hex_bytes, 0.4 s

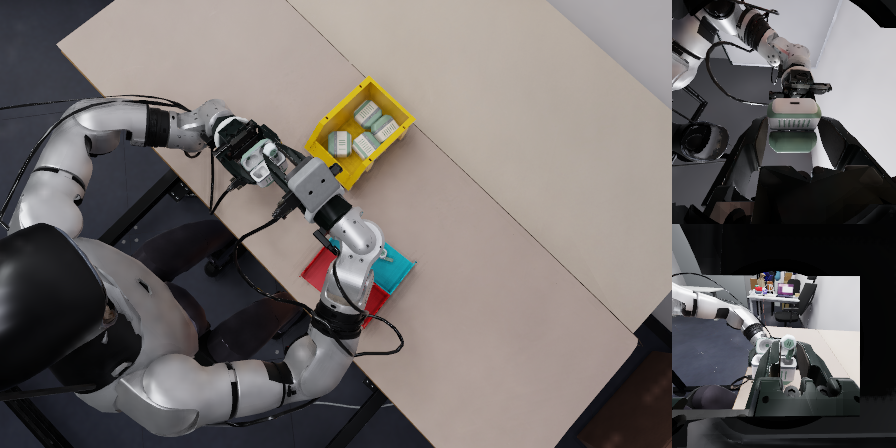R -85 599 196, -69 8 72, 72 -3 69, 17. L -102 630 189, 60 -50 -62, 73 3 68, 53. Camera 838, -1 99 17, 100 1 0

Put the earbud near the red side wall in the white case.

7B58017F7800800800DE6800800800800800800D9B
